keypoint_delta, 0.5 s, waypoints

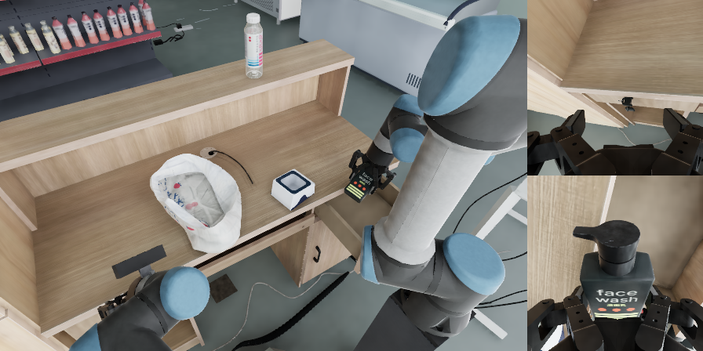R 311 731 681, -23 97 -5, 72 13 -68, 59. L -292 677 298, -61 73 30, 69 30 66, 85. Camera 777, 0 71 70, 100 0 0

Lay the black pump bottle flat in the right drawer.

R524525495506495444443481493 L500500500503501503497499497
